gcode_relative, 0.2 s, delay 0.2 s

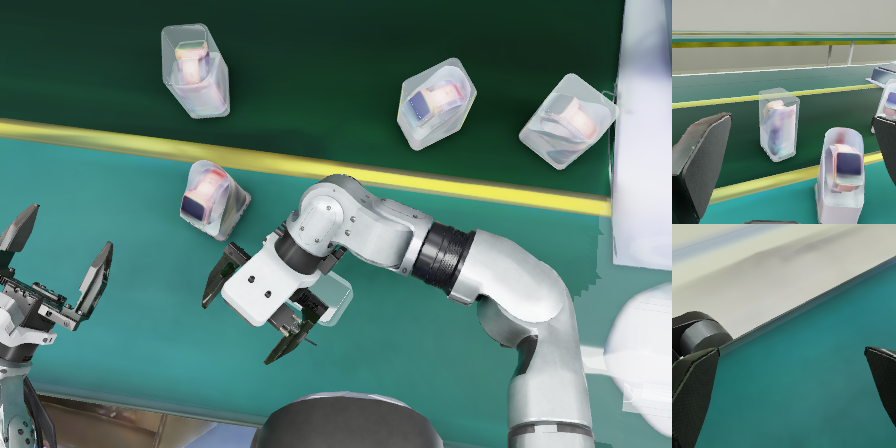R 152 135 145, -67 55 -50, 63 77 1, 81. L 235 301 203, 91 -42 6, -42 -91 1, 80. Camera 152 7 874, 15 5 -99, 5 -100 -4

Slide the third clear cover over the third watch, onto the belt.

T1 G91 G1 X13.5 Y-19.8 Z4.0 A-2.1 B-2.9 C2.4 S81.8
T2 G91 G1 X0.0 Y0.0 Z0.0 A0.0 B0.0 C0.0 S81.8
